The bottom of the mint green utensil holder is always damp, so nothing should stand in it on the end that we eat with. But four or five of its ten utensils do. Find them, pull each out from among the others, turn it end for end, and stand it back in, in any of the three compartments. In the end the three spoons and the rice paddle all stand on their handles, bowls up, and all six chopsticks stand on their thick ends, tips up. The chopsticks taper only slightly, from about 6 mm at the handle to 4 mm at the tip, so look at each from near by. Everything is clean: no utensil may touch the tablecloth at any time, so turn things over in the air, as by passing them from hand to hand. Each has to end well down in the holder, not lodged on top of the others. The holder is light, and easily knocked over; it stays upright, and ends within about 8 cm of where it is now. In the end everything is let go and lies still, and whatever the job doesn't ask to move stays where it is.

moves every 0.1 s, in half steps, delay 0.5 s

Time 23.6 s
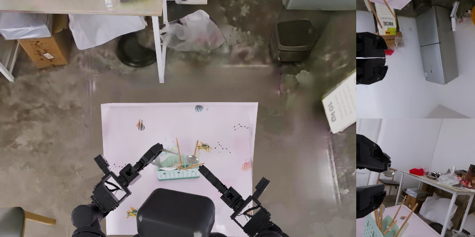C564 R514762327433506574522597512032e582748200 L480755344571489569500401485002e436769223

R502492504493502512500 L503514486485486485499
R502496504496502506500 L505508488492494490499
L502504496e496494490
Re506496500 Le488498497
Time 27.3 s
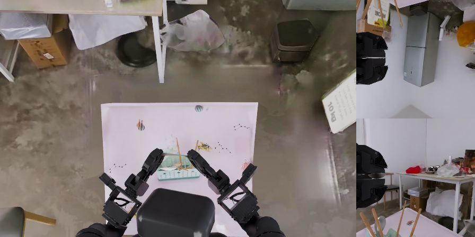C564 R504759339435511575509599494009e581758214 L479758341557489582484401498004e436761207

hold
hold
L472504495500500502500
L441508489500500504500
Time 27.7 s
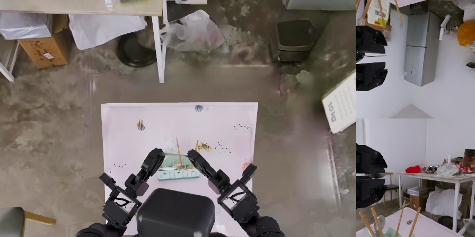C564 R505759339435511575509599493009e581758214 L479758341557489582483401498018e435761207

L423514487500500506500e407478488
L452510492e414478492
L480520491507502518500
L493524484515506529500
L495528484516506535500e444480498
L499528486516506535500e446478498
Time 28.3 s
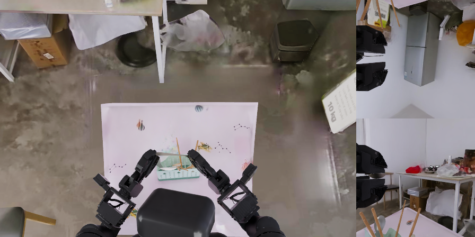C564 R504759339435511575509599494009e581758214 L470759340557489581485401497018e429760207

L509526484516508535500
L507526486516506535500
R490506504503492486492 L505524486517506533500
R478510511507484472492 L505524486517506533500
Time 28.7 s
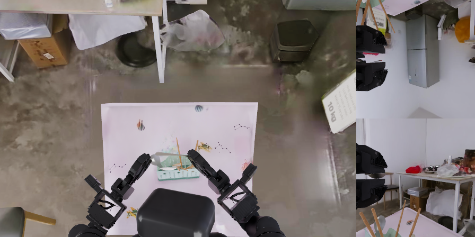C564 R504759339435511575509599494009e581758214 L467763338561493579502401489018e418756206

R475510517509482468492 L505526488518506535500
R473508517507482470492 L507524486518506535500e480486495
R473510517507482468492 L507524486515506533500e480484495
R473508517509482468492 L509524484515506533500
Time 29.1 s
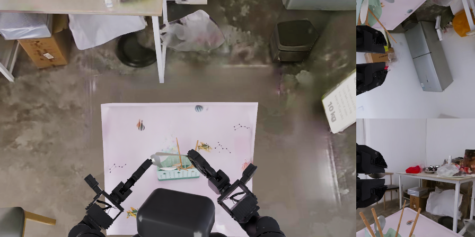C564 R504760339434513574513599494009e583759217 L469769335566500575526406476018e411753206

R473508517509482470492 L507524486517506533500
R473510517509482470492 L507524484517508533500
R473510517509482468492 L507524484516506535500
R473510517507482468492 L509524484516506535500
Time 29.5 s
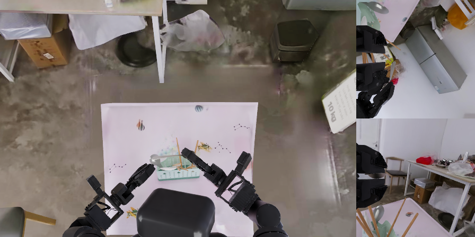C564 R498762342429526565536593502009e588761231 L470774332568508573548420464018e408751205

R473508517507480468492 L509524484515506533500
R473510517509480468492 L507526486515506533500
R473510519509482468492 L507526486517508533500
R473510517507482470492 L507524486517508533500
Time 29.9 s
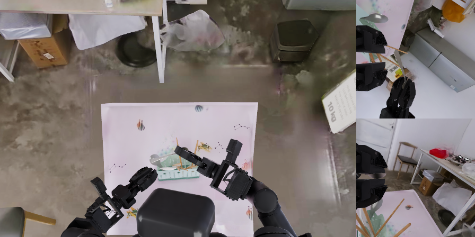C564 R493765345429539558556582513009e591762248 L471780329568516572564440453018e406749203

R471508517507482470492 L507526484516506535500
R471510517509482468492 L509526484515506533500
R469510515509480468492 L509524484517506533500
R471510517507480468492 L509526484515506533500
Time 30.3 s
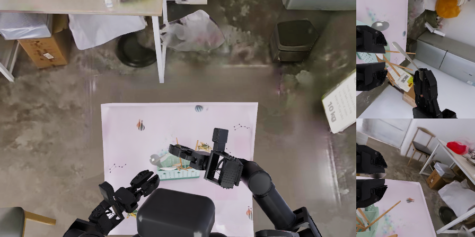C564 R488767348433554551571565525009e590760267 L472785327566524571574464443018e403746203

R473510519507482468492 L507516488509504520500
R473510519507482468492 L504502496
R473510517507482468492
R473510517509482468492
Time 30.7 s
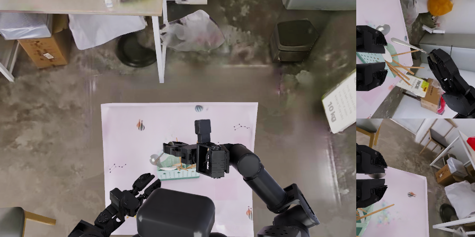C564 R482769351440566545580546539009e584755284 L473790324562532572578492437018e401744203

R482508511505488482492
R484508509503490484492e486456539
R486510511503490480492e484446545
R485506513505490480492
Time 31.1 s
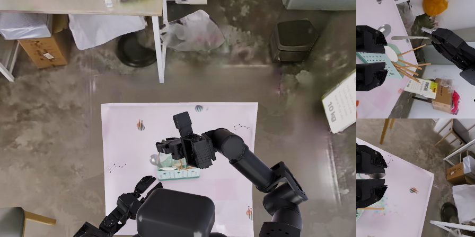C564 R477771354451577541582525551009e576748299 L474792323560534572577500436018e400743203

R492506508503494488492
R492506504501494488492
R490506506501494486492e487454529
R486504509503492486492e485446533
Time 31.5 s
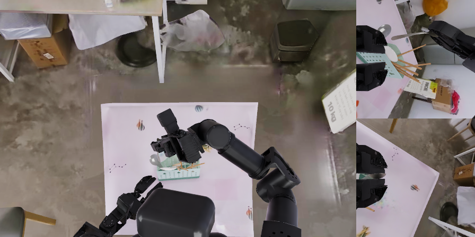C564 R474773356459582540580512559009e570740308 L474792323560534572577501436018e400743203

R493506512505492484492
R492506506503494488492
R494502502502496494492
Re502484506
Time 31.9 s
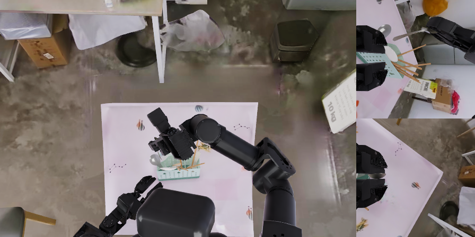C564 R471774357464585539577503563009e566733313 L474792323560534572577501436018e400743203

Re504488504
hold
hold
hold
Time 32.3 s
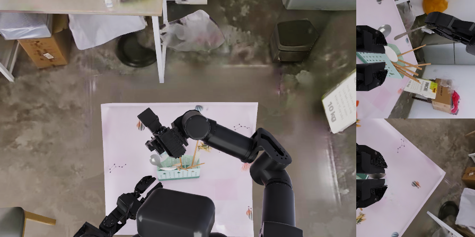C564 R470774359470587540574495567009e563727317 L474792323560534572577501436018e400743203

hold
hold
R506528494496498504492
R512554489494494506492
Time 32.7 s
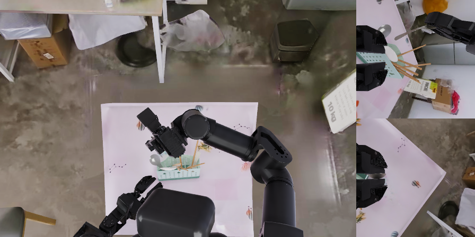C564 R470774359470587540574495567009e564726317 L474792323560534572577501436018e400743203

R517568485494496502492
R511562485
R509562484
R511566483
R509560484
R507552486
R507540488
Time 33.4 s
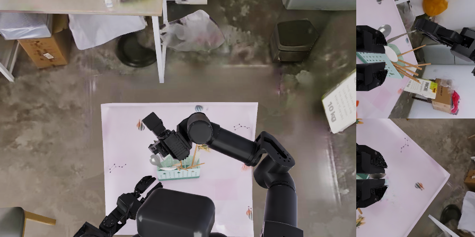C564 R472785358467587537573498569009e567731314 L474792323560534572577501436018e400743203

R506524492
R504520494
R504520496
R506522494
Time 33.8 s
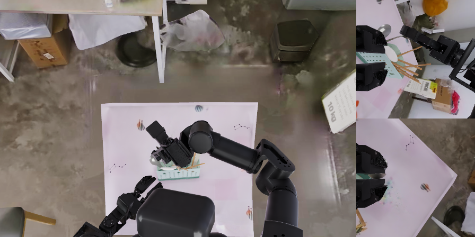C564 R474797355467587537573499569009e569736311 L474792323560534572577501436018e400743203

R504520494
R504518494
R504518494
R504516494
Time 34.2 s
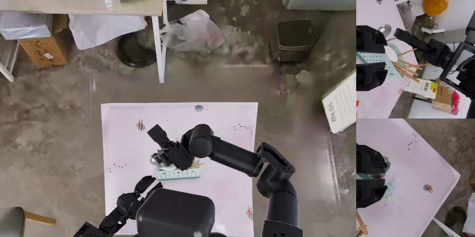C564 R475801355467587537573499569009e570738309 L474792323560534572577501436018e400743203

R502514496
R502508498
R502504498
R502502498500500500514
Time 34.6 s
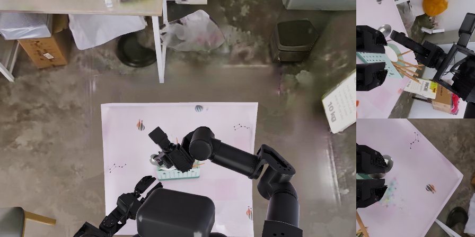C564 R475805354467587537573499569009e570739308 L474792323560534572577501436018e400743203

R502502498500500500514
R502502498500500500511
R502504498500502500505
hold
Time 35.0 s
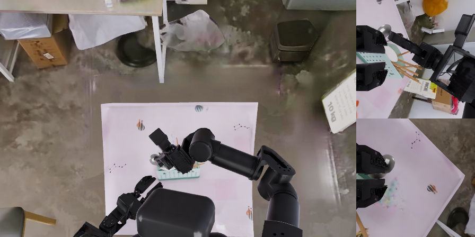C564 R475806354467587537573499569009e571740308 L474792323560534572577501436018e400743203

hold
hold
hold
hold
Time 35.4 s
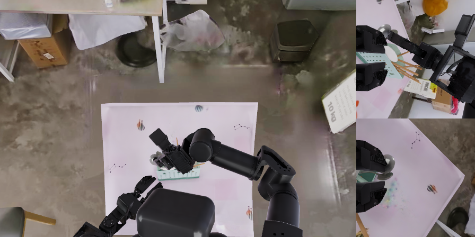C564 R475806354467587537573499568020e571740308 L474792323560534572577501436018e400743203

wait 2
R512472489
R521446479
R523428479
R525422483502498504500
R538412496500496510500
R548404510501498516500
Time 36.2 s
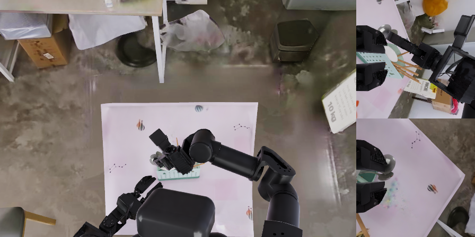C564 R477805352467587537573499568020e572740307 L474792323560534572577501436018e400743203

R555398520501498518500e567466483
R555398516499496520500
R567412523499498524500
R581426526499498526500
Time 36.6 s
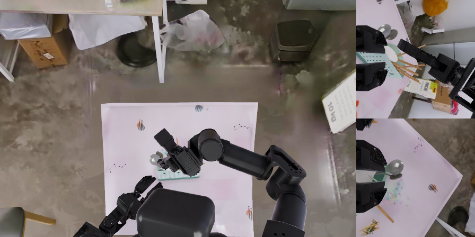C564 R483791347464587535572502569020e581736306 L474792323560534572577501436018e400743203

R577476523499498522500
R565516517499498520500
R554538506495496518500
R534522504497498512500
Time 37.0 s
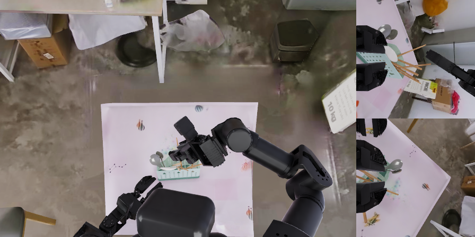C564 R495772350451581532569514571020e595730301 L474792323560534572577501436018e400743203

R524518503498500508500
R522520505498500508500
R526524505498500508500
R520518505498500508500
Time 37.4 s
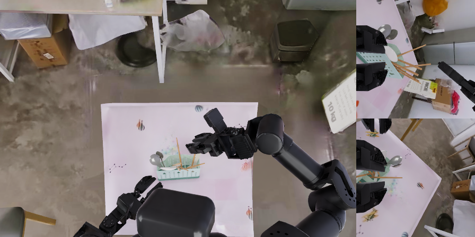C564 R509772354438573530565525572020e607728290 L474792323560534572577501436018e400743203

R516516503
R512512503498500504500
R510508504
R512510503500500504500
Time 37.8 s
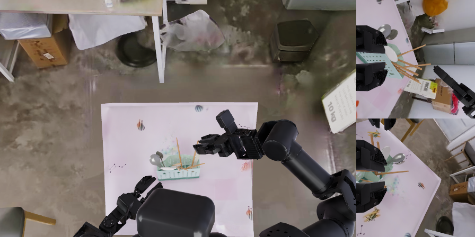C564 R514776355434569529563530572020e611729283 L474792323560534572577501436018e400743203

R510510502
R512512501498500502500e502508490
R506506502e498510496
hold
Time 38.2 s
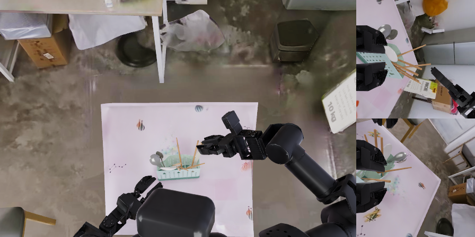C564 R517779355432568528562532572020e613729280 L474792323560534572577501436018e400743203

hold
hold
hold
hold
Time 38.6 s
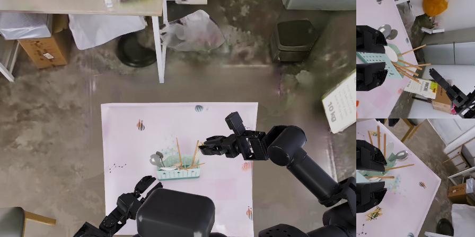C564 R519781356431567528561533572020e614729279 L474792323560534572577501436018e400743203

hold
R486510505502506504500
R476520509506510506500
R476522503504508504500
R480518503
R484514505
R488514505
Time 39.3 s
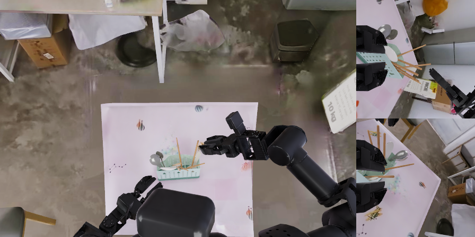C564 R518781357431566530562533571020e613730278 L474792323560534572577501436018e400743203

R490510506
R488508507
R490508508
R490508506
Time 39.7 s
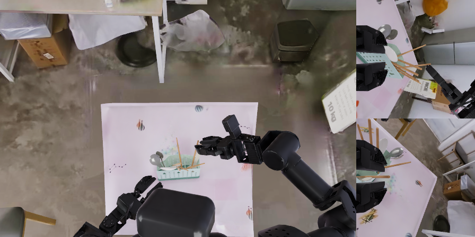C564 R514785357430564533564533570020e612734277 L474792323560534572577501436018e400743203

R494504504500500500480
R498502502502500500480
R502500502502500500486
hold
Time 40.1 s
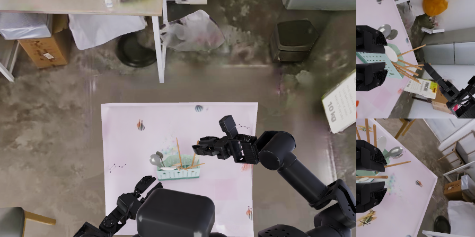C564 R511787359430564533564533570020e610736279 L474792323560534572577501436018e400743203

hold
hold
hold
hold
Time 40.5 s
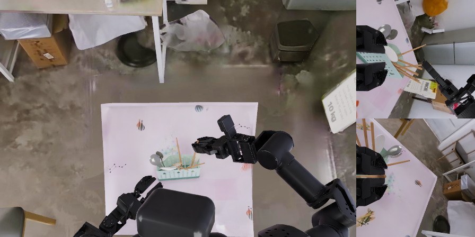C564 R511788359430563534564533570005e609736279 L474792323560534572577501436018e400743203

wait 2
R502472510 L500492500496498490507
R507444520 L500484502493494482507
R509436530 L498484504495492482506
R511436532 L498482502495494482500
R511434530 L498482502493492480500
R509436532 L496484504495492482500
